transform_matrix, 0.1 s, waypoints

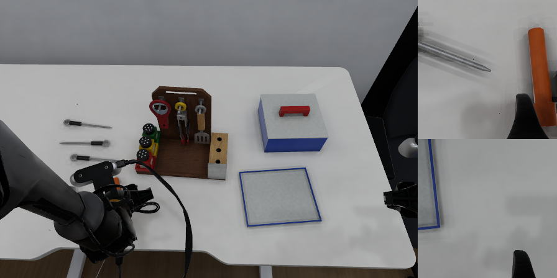R 206 -353 157, 33 0 -94, -1 -100 0, 36. L 247 194 48, 57 26 -78, 40 -92 -1, 40. Camera 9 -10 634, 56 1 -83, 2 -100 0
right matrix: 0.943 -0.012 0.334 0.206 -0.012 -1.000 -0.002 -0.353 0.334 -0.002 -0.943 0.157; gripper: 0.036
left matrix: 0.720 0.400 0.567 0.247 0.304 -0.916 0.260 0.194 0.624 -0.015 -0.782 0.048; gripper: 0.040

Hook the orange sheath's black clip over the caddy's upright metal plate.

right matrix: 0.942 -0.012 0.335 0.206 -0.012 -1.000 -0.003 -0.353 0.335 -0.001 -0.942 0.158; gripper: 0.037
left matrix: 0.718 0.392 0.575 0.270 0.313 -0.920 0.236 0.205 0.621 0.011 -0.784 0.016; gripper: 0.041
